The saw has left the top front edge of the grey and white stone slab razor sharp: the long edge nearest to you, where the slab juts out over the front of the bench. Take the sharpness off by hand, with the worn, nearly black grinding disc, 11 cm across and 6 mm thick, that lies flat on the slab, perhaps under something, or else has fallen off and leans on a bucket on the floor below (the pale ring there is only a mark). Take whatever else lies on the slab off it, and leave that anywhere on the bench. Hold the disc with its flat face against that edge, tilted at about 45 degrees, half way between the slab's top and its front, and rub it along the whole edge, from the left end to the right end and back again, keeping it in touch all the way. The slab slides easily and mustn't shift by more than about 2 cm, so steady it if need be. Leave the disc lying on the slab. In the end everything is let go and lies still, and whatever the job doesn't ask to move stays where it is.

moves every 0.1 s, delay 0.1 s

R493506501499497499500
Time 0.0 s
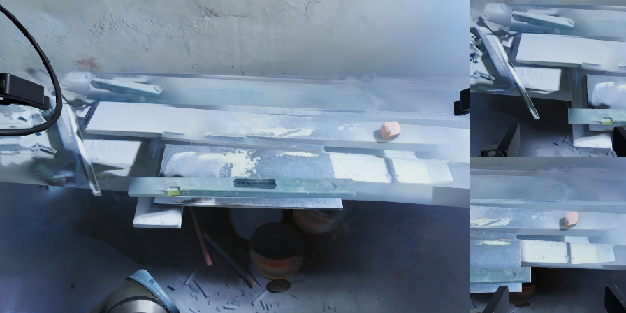C558 R593584322502587549600500496087 L412582327500587549600501498088

R486512502498493498500
R469525505496485496500
R458533508495480495500
R448541509494476494500
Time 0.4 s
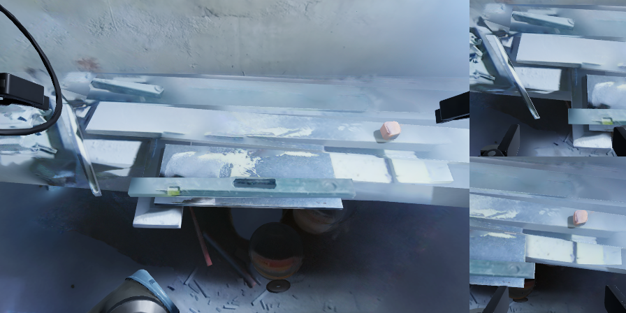C558 R584592323498589545599496512087 L412582327500587549600501498088

R448542509493476494500
R446543509493475494500
R446543509493475494500
R446543509493475494500
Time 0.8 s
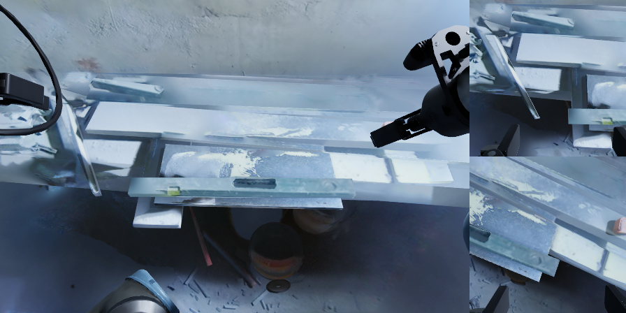C558 R564607326492593536590491543087 L412582327500587549600501498088

R447543509493475494500
R447543509493475494500
R447543508493475494500
R447544508493475494500
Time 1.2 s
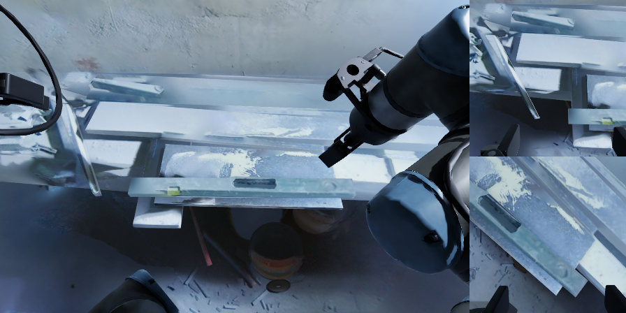C558 R544623329490596524571489570087 L412582327500587549600501498088

R447544509493475494500
R446542510494474494500
R446542509494475494500
R446542509494475494500
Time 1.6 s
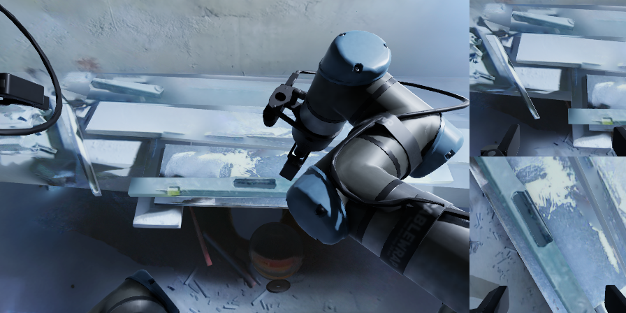C558 R527637332492599514547491588087 L412582327500587549600501498088

R447542509493475494500
R448541509493475494500
R450540509494476494500
R461531507495482495500
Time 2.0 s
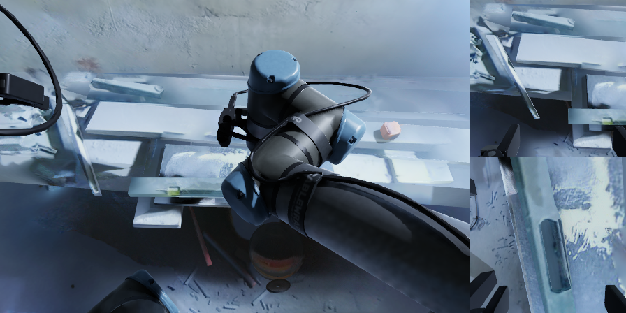C558 R506655335497600503513497599087 L412582327500587549600501498088

R473521505497487497500
R488509502498495499500
R495504501
hold
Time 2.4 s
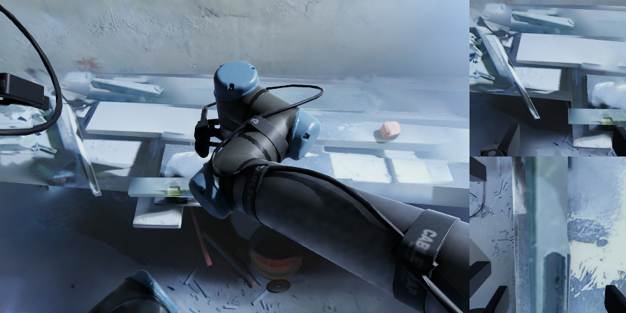C558 R499660337500600500502500600087 L412582327500587549600501498088

hold
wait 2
R500508498
R500517496
R501528494
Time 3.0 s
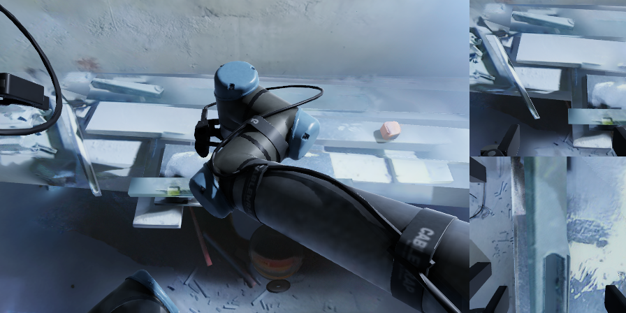C558 R499663336500600500502500600087 L412582327500587549600501498088

R501533494500499499500
R501531496
R500527498
R500518500
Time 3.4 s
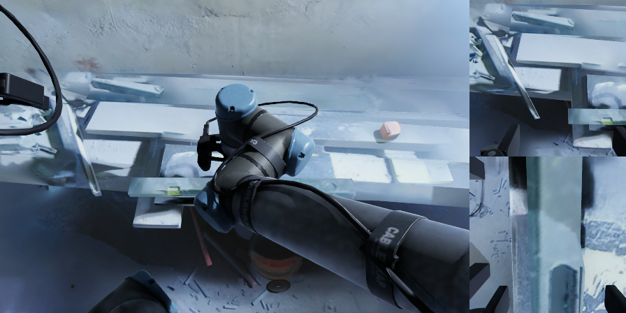C558 R499674335500600500502500600087 L412582327500587549600501498088

R500514500
R501506500
R501503500
hold
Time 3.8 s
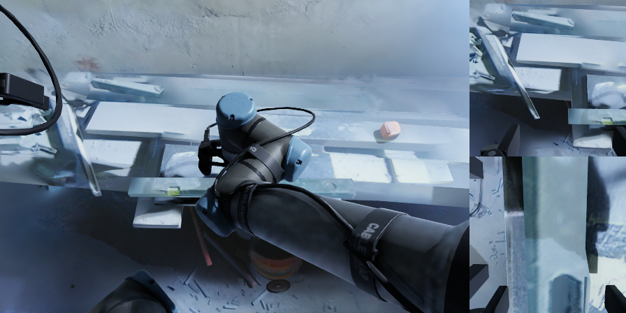C558 R499677335500600500502500600087 L412582327500587549600501498088

hold
R501500500501500500460
R501500499501500500460
R500496499500500500460
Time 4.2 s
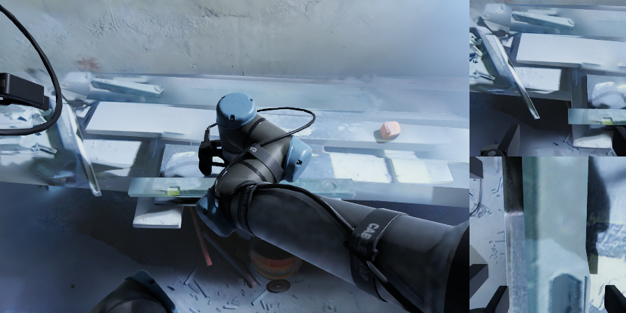C558 R500677335501600500502500600071 L412582327500587549600501498088

R499491500500500500460
R499476500500500501460
R500463501501500501460
R499461501500500501460
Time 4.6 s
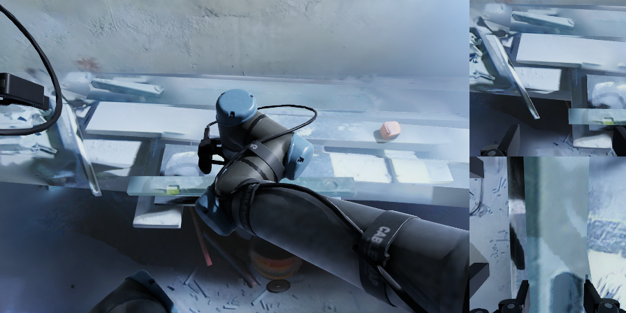C558 R500670334500600500502500600050 L412582327500587549600501498088

R499467501500500500460
R499482500
R499491500
hold
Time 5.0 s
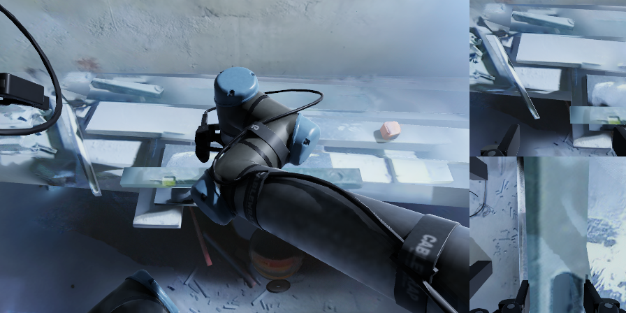C558 R499662335500600500502500600050 L412582327500587549600501498088

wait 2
R503500511
R506500521
R512500541500501500490
R516500552
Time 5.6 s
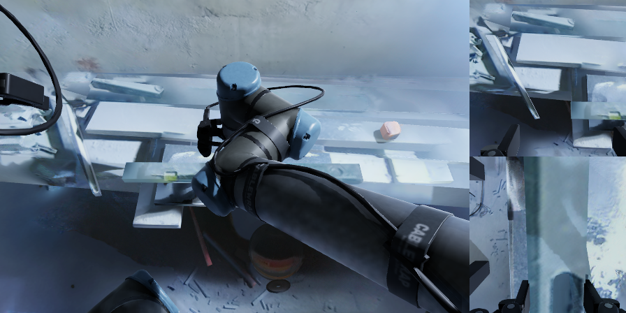C558 R501662340500600500502500600050 L412582327500587549600501498088

R519501562500502500490
R519501561
R519501561
R519501561500501500490
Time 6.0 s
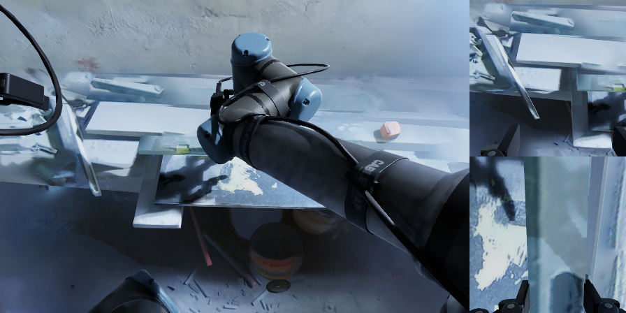C558 R508662364500600500504500600050 L412582327500587549600501498088

R519501562
R519502562500502500490
R520501561
R520502561500502500490
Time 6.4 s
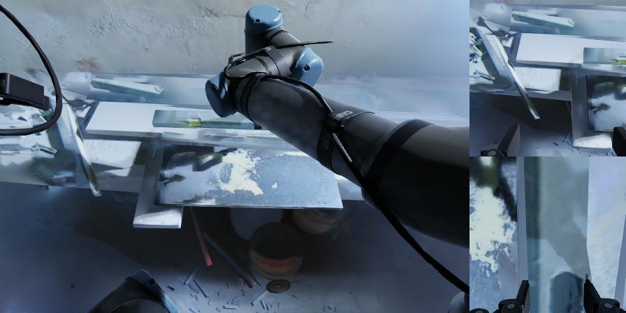C558 R514662387500600500506500600050 L412582327500587549600501498088

R519502560
R518504559499502500490
R515512547
R512520537
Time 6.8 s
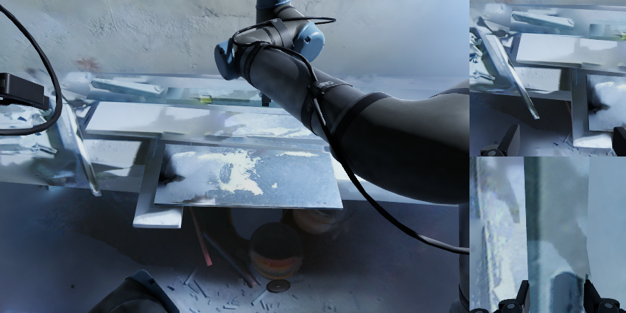C558 R521662408500600500508500600050 L412582327500587549600501498088

R508529523
R506531520
R504528512
R503522510
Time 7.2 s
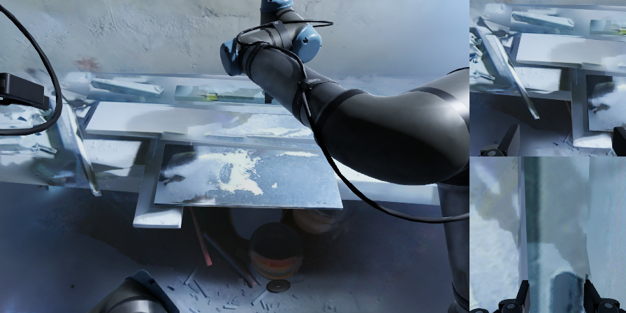C558 R523672415500600500508500600050 L412582327500587549600501498088

R502514504
R501509502
R500504500
R500503500
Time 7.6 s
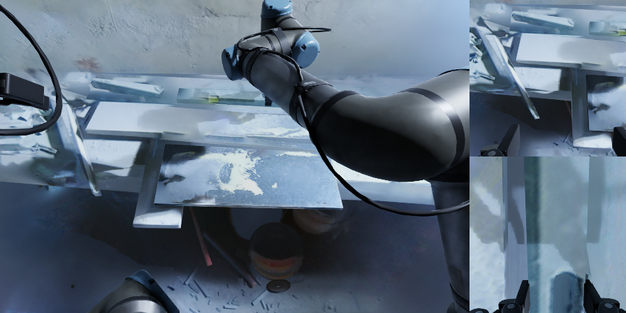C558 R524676417500600500508500600050 L412582327500587549600501498088

R500503500500500499528
R500502500500500499528
R500501500500500500528
R500501500500500500522
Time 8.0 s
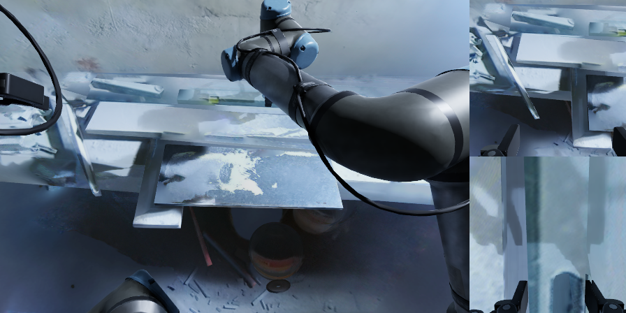C558 R524677417500600500508500600068 L412582327500587549600501498088

R500501500500500500510
hold
hold
hold
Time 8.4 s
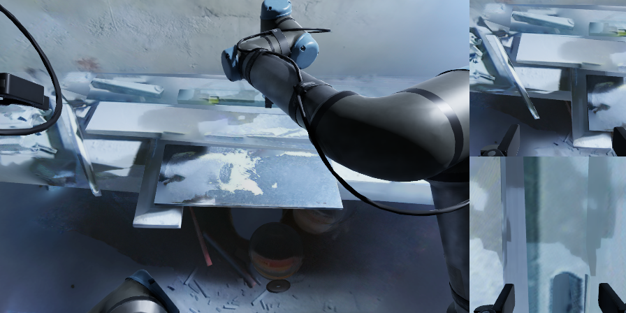C558 R524677417500600500508500600078 L412582327500587549600501498088

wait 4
R500493500
R500486500
R500470500500500500507
R500458501501500500507
R500461501501500501508
R500471501
